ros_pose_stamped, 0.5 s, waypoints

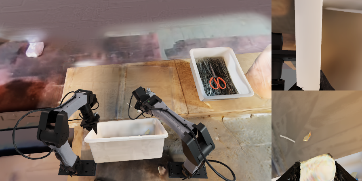R 341 -60 99, 34 13 -93, -33 -91 -24, 44. L 184 220 75, -65 -23 -73, 26 -96 6, 12. Camera 17 -42 922, 47 3 -88, 2 -100 -2
right_pose: {position: {x: 0.3405, y: -0.0596, z: 0.0989}, orientation: {x: -0.966, y: 0.185, z: -0.155, w: 0.095}}
right_gripper: {position: 0.0438}
left_pose: {position: {x: 0.1835, y: 0.2201, z: 0.0746}, orientation: {x: 0.922, y: 0.112, z: -0.362, w: 0.078}}
left_gripper: {position: 0.0125}

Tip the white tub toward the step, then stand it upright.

right_pose: {position: {x: 0.3709, y: -0.0506, z: 0.0855}, orientation: {x: -0.954, y: 0.233, z: -0.164, w: 0.091}}
right_gripper: {position: 0.0297}
left_pose: {position: {x: 0.1881, y: 0.2195, z: 0.0748}, orientation: {x: 0.928, y: 0.108, z: -0.345, w: 0.089}}
left_gripper: {position: 0.0000}
